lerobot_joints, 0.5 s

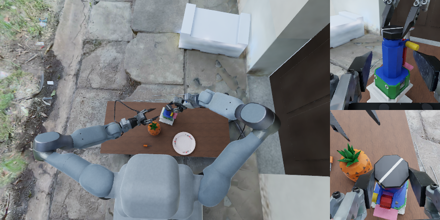R joints 58 58 -127 98 84 13 -31, 459 -48 397, 5 70 -71, 100 -6 1, 44. L joints -10 -25 91 -111 -59 -29 1, 421 33 398, 48 -86 -18, -87 -49 0, 54. Camera 70 -38 1529, 31 1 -95, 3 -100 0
{"right_j1.pos": 58.5, "right_j2.pos": 57.5, "right_j3.pos": -126.9, "right_j4.pos": 98.1, "right_j5.pos": 84.4, "right_j6.pos": 12.6, "right_j7.pos": -31.3, "right_grip.pos": 43, "left_j1.pos": -9.7, "left_j2.pos": -24.6, "left_j3.pos": 91.2, "left_j4.pos": -111.2, "left_j5.pos": -58.9, "left_j6.pos": -29.4, "left_j7.pos": 0.7, "left_grip.pos": 54}

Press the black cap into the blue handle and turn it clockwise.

{"right_j1.pos": 58.9, "right_j2.pos": 57.0, "right_j3.pos": -127.4, "right_j4.pos": 100.4, "right_j5.pos": 85.9, "right_j6.pos": 10.9, "right_j7.pos": -27.7, "right_grip.pos": 32, "left_j1.pos": -9.7, "left_j2.pos": -24.6, "left_j3.pos": 91.2, "left_j4.pos": -111.2, "left_j5.pos": -58.9, "left_j6.pos": -29.4, "left_j7.pos": 0.7, "left_grip.pos": 54}
